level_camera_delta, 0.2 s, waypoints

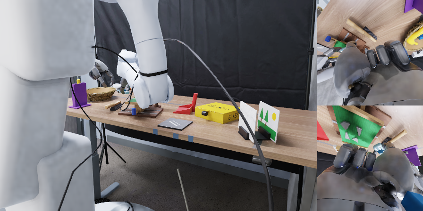R -170 219 1215, -30 92 25, -49 7 -87, 27, tips -45 -149 234, -45 -187 236, -20 -146 137, 1 -147 132, 19 -153 122. L -271 193 1268, 29 94 -17, 35 6 93, 42, tips -37 144 234, -36 195 235, -8 146 136, 12 148 131, 31 154 121. Camera 336, 0 23 97, 100 -1 0

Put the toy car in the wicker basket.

R482499511497496500473t500500500i500500500 L498503499500500499503t500500500i500499500m500500500
